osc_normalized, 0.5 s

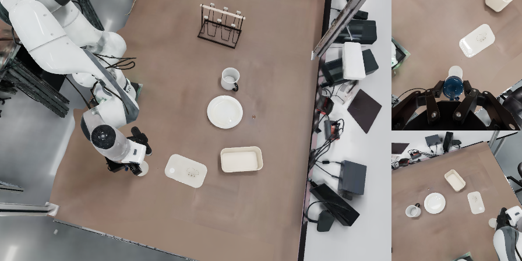R 219 -347 183, 2 -1 -100, 75 -66 2, 52. Camera 521 -478 1229, -7 30 -95, 97 24 0

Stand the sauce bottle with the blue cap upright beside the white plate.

[0.652, 0.524, -0.003, -0.003, -0.002, 0.001, 0.64]
